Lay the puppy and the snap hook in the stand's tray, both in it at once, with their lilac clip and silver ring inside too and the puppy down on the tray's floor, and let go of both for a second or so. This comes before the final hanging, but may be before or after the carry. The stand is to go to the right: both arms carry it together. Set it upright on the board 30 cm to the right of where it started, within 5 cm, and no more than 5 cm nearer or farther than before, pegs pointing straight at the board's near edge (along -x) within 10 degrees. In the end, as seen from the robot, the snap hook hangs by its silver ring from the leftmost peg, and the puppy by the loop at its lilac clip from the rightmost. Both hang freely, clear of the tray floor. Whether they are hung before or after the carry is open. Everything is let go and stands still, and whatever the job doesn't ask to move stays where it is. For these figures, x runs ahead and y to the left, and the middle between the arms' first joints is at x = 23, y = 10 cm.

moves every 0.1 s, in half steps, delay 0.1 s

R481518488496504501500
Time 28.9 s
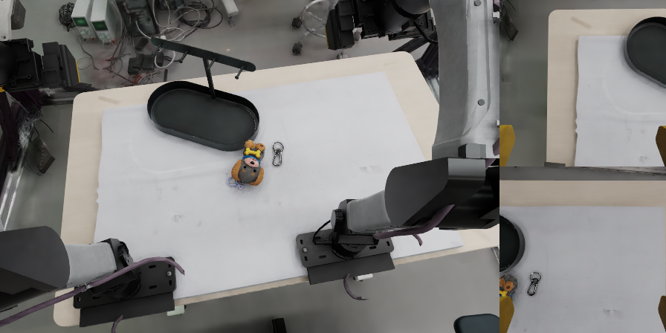C564 R550601361492587548598498519094 L416601337492588547599500517094

R461534473492508500500
R448544464490512501500
R449538463494518500500
R453538461494524500500
R471524475497522500500
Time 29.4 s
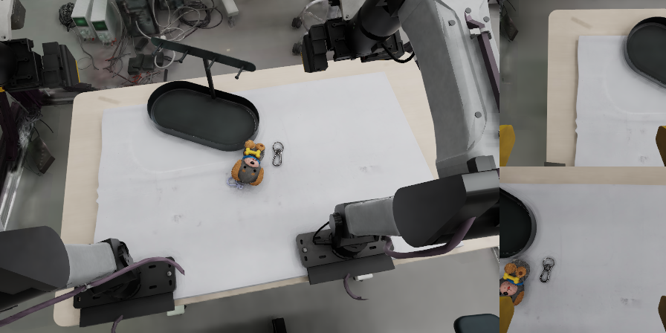C564 R540610355492592540598500520094 L416601337492588547599500517094

R473526476497524500493
R466530475497524500493
R455540466494524503500
R471524478499524501500
R470524479499524501500
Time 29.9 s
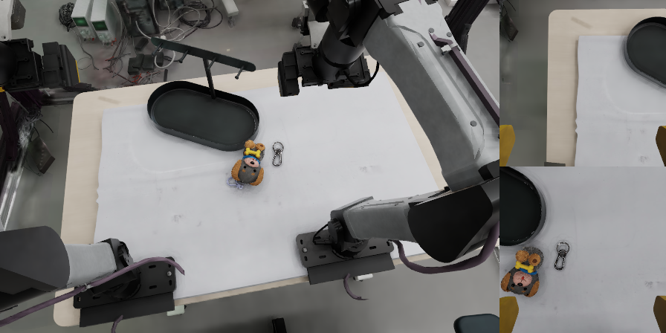C564 R531619348496594533599499513088 L416601337492588547599500517094

R463530475499524501500
R453542467493524501500
R468530480497522503500
R467532482496524501494
R457538477494522500494
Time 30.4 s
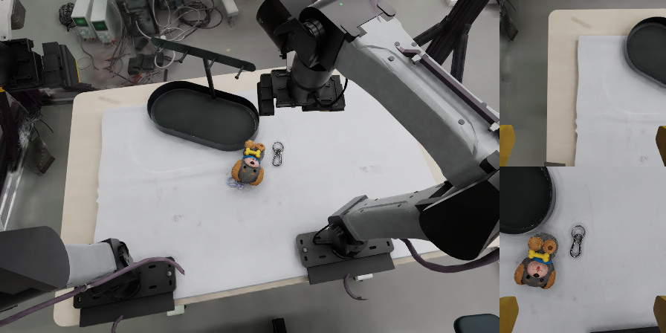C564 R522626341499596527600499506086 L416601337492588547599500517094

R447548470492522500500
R464536482496522501500
R467540487496522501500
R461550487496522501500
R454562483492520500500
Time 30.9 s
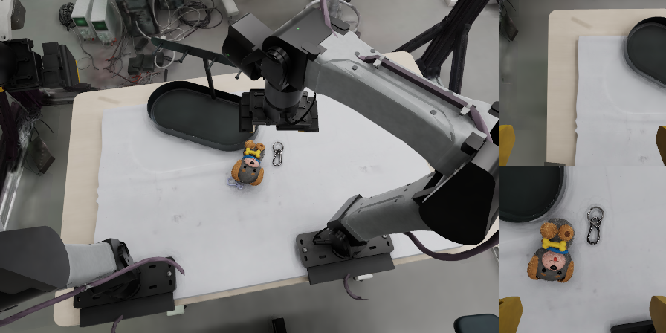C564 R513634336501598522600499498082 L416601337492588547599500517094

R463566493490518498500
R472560502490516501500
R479554506491512503500
R483544505493510501500
R489530502496508501500
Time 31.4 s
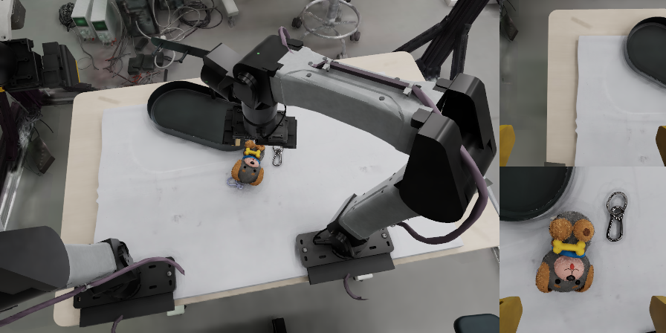C564 R506646335504599516600498491082 L416601337492588547599500517094

R491526503496506501500
R493524504497506503500
R491524505496506501500
R494522505496506501500
R495520507497506500500
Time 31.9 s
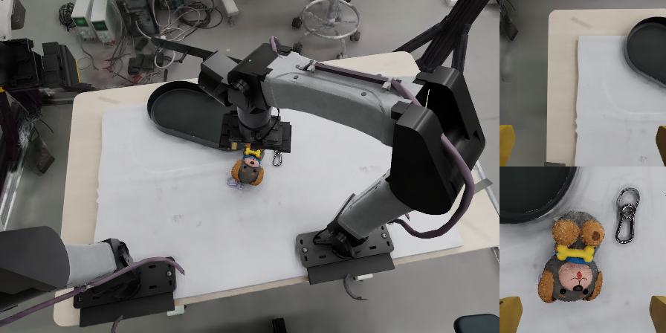C564 R504651336503599514599498490082 L416601337492588547599500517094

R497520506497506500500
R498520507497506500500
R498516507499506501500
R500510506
R503506506
